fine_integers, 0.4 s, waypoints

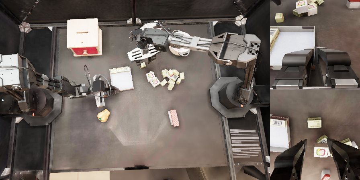R 175 -45 64, -14 -1 -99, 32 -95 -3, 40. L 54 95 28, 10 -90 -43, -99 -11 1, 1. Camera -146 15 917, 22 -1 -98, -4 -100 0
17470,-4517,6363,-30845,-5050,2169,3978,5353,9530,2751,16283,-14438,10248,72

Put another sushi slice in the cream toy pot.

12346,-7096,8090,-31101,-4271,1395,3924,5336,9528,2752,16285,-14436,10256,0
